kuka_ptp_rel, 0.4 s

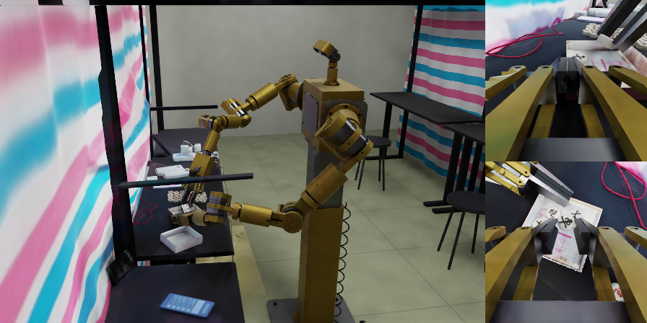R joints -27 96 48 -44 32 65 0, 582 87 57, 41 41 -81, 74 -67 3, 24. L joints 49 81 -85 -57 -66 57 63, 628 147 25, 41 -83 -38, -89 -45 1, 1. Camera 517 1775 860, -10 -93 -34, -99 11 0

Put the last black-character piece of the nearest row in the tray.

R: PTP_REL {A1 -0.25, A2 0.17, A3 0.04, A4 0.76, A5 -0.13, A6 -0.68, A7 -0.30}
R: GRIP(13.3)
L: GRIP(0.0)
